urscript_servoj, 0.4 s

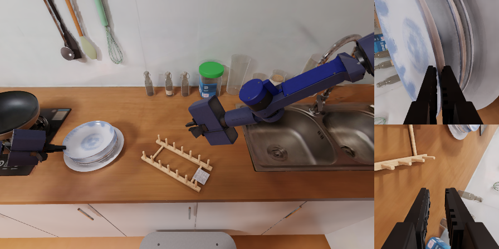R joints 31 97 -45 -97 25 13 27, 461 -11 211, 42 64 -65, 39 52 76, 12. L joints 22 11 10 -88 26 -40 10, 458 502 85, 41 -68 -61, -26 55 -79, 3. Base. Head 0 47. Camera 46 -2 672, 68 0 -73, 0 -100 0
servoj([0.5461, 1.6845, -0.7917, -1.6891, 0.4294, 0.2304, 0.4719]) # right
rq_move(218) # right
servoj([0.3829, 0.1852, 0.1700, -1.5387, 0.4524, -0.6968, 0.1786]) # left
rq_move(245) # left
set_base([0.000, 0.000, 0.0000])
set_head([-0.0009, 0.8229])

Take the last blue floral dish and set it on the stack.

rq_move(220) # right
servoj([0.4118, 0.2117, 0.1681, -1.5133, 0.4358, -0.6929, 0.2486]) # left
rq_move(255) # left
set_base([0.000, 0.000, -0.0004])
set_head([0.0002, 0.8224])
